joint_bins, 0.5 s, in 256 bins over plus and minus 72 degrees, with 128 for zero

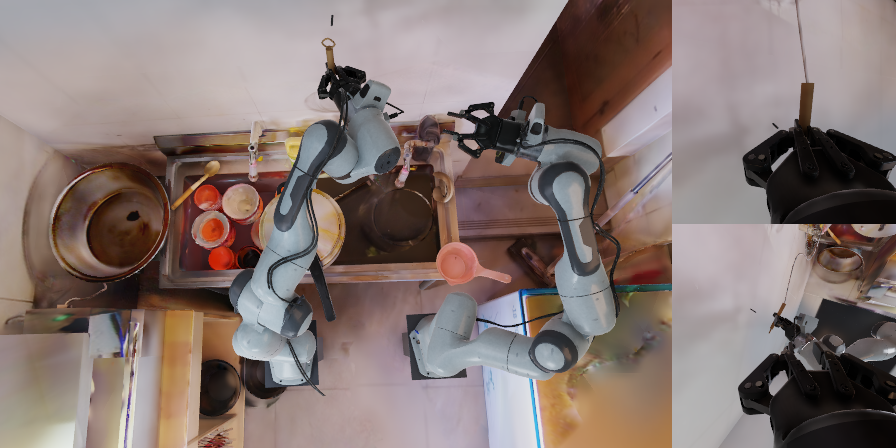R joints 67 -54 -53 -109 35 123 -89, 497 -246 750, 34 94 -4, -90 32 -30, 39. L joints -9 5 -26 -76 67 121 -68, 678 35 747, 89 34 -29, -34 94 4, 10. Camera 2 0 1794, 24 4 -97, -5 -100 -6

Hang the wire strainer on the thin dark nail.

128 128 128 128 128 128 128 115 128 137 128 132 134 130 124 1
